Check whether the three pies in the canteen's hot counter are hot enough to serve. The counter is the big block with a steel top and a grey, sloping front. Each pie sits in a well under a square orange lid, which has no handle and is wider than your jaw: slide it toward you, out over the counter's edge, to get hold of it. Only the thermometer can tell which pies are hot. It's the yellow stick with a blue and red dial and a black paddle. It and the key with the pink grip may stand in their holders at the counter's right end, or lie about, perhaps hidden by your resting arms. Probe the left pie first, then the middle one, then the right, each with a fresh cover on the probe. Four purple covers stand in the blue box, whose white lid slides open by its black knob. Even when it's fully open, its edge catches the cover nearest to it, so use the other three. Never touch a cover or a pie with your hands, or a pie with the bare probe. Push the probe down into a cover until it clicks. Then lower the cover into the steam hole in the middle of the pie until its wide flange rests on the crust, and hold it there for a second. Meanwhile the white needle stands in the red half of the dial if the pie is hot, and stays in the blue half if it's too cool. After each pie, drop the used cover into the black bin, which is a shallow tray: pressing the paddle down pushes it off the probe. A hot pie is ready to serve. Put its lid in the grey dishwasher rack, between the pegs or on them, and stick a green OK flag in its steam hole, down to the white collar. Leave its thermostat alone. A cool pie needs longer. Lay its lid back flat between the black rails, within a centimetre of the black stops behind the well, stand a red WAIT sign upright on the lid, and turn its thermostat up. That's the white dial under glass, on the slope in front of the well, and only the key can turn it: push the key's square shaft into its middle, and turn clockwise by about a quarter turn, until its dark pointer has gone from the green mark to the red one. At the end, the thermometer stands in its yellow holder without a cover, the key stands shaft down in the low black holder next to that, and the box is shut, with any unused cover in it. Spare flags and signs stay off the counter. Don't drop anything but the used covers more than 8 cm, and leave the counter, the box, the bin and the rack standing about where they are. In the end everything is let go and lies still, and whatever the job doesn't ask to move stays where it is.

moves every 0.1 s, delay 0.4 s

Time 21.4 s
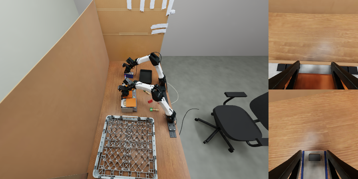C552 R466743517437576512517500598048 L462736413435576497495500600061

R502502500 L528504509502504495500
R491496500501501500500 L524505507502503496500
R480490501502501501500 L521506506502502496500
R469490504502501502507 L516506505502502496519
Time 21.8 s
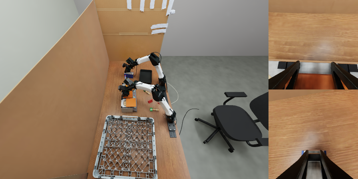C552 R466743517437576512517500598022 L465736413435576497496500600061

R463490507502502502500 L512507505502502496519
R460490507502502502500 L514507505502502496510
R459490507502502502500 L517507504502502496500
R460490506502502502500 L515507504502502496500
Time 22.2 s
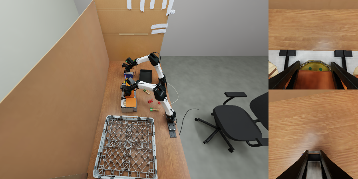C552 R462743518437576511517500599022 L470735414436577498497500600069

R461490506502502502500 L512507505502501496500
R468491505502502501500 L497498501502500498500
R474491503502503501500 L485489498502499500500
R483491502502503501500 L482485498502499501500
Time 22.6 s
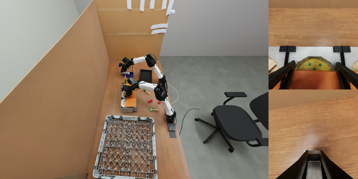C552 R449743520436576510516500599022 L472735414436577499498499600079

R489491501502503502500 L484474500503499503500
R493491500502502502500 L491470496502499503500
R495492500502502501500 L494463496501500504500
R495492499502502501500 L495463497501500505500
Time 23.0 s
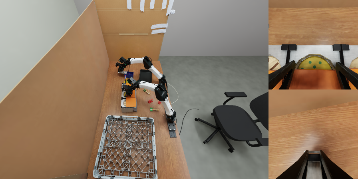C552 R441743521436577510516500599022 L471731415435576500498498600079

R495491499502502501519 L504472493497502506473
R495492499502502501519 L514482489493503507473
R496492499502502501510 L524485481487506509486
R497494498 L531486479483508511500
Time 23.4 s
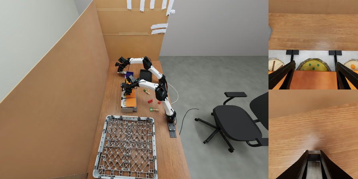C552 R441743521436576510516500599022 L470726415434576499498499600079

R497479498502502503500 L530485480482509511500
R497464498503502504500 L526484480482508510500
R497451497503502506500 L522485481483507509500
R496457497502502504500 L525487479481508510500
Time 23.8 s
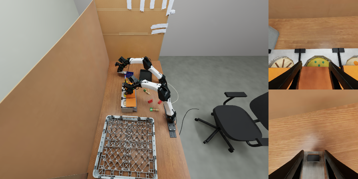C552 R440742522436576511517500599040 L476724410428570496502507600052

R496467497501501502500 L529487478479509512500
R501461491502499506500 L532487476477510512500
R508460484502496508500 L532487475476510512500
R518468477501494509510 L531490475476509512500
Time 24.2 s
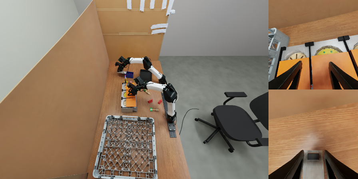C552 R441740522437577511517500599040 L485722405421561492509523597052

R520463473501492512510 L530493476475509512500
R524466468501490513505 L529499477474509511500
R528474464500488513500 L528502478473509511500
R530482460499487512500 L525507481474509510500
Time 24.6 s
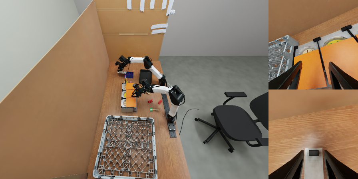C552 R444738520435575510516500599045 L496719399412547491514543589052

R531484459499486513500 L522511483474509509500
R524482465499488511500 L516512487477507506500
R525481464499488511500 L513520491477506504500
R526481463500487513500 L511525494479506504500
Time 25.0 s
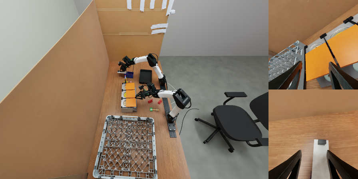C552 R452735512425566504507501600049 L505719393405530493514561578052

R528482462500487512500 L510533495478506502500
R529484461499487512500 L507537495478506500500
R529484460499486513500 L504531496481505501500
R529486460499486513500 L502526497483505501500
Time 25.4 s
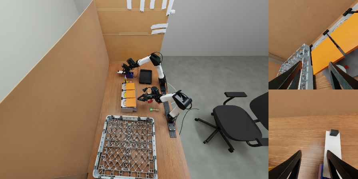C552 R461735503418557495496502600049 L509722389402518495510573567052

R529487459499486513500 L497522499486504499500
R530488458499486513500 L492517502490504498500
R529489458499486512500 L488512503495503499500
R527489459499486511500 L490508503497503499500
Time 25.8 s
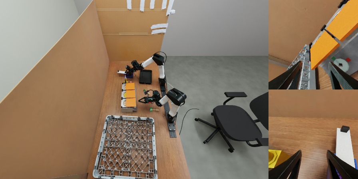C552 R471735494413546486485502599049 L512730387401513496508583555052

R524490461499487510500 L492505505498503499500
R519490467499489509500 L493502506
R510495473499492506500 L493501506
R503499478498494503500 L494501505
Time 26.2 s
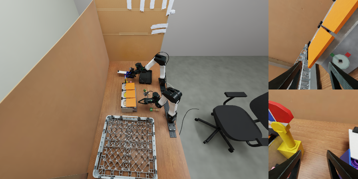C552 R480735484410535475473500596049 L510734387401513496510587548052

R499503481498496501500 L494501505
R499509484497497498500 L494501505
R500509487497498497500 L494501505
R498505490498499498500 L494501505
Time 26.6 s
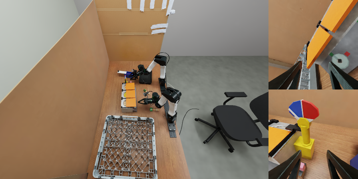C552 R484734477410528467465497594049 L510734387401513497510587547052

R495502491 L494501505
R492502491 L494500505
R490500492 L496499504
R490495495 L498500502
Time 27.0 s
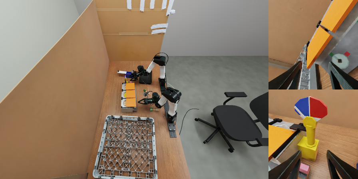C552 R483737474411529465463498593050 L510734387401514497511587547052

R491491498
R491490499499501503500
R492490499
R493491499
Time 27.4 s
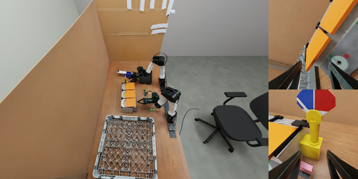C552 R483740472412531463461500592050 L509734388401514498511587547052

R493491499
R493491498
R493491498
R493491498
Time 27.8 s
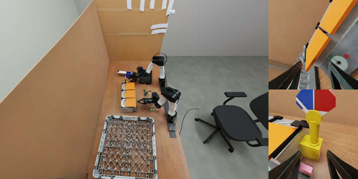C552 R483740472412530463462500592050 L509735388401514498511587547052

R493491499
R493491499
R495492498
R496494498
R496494498
R496494498
R496494498
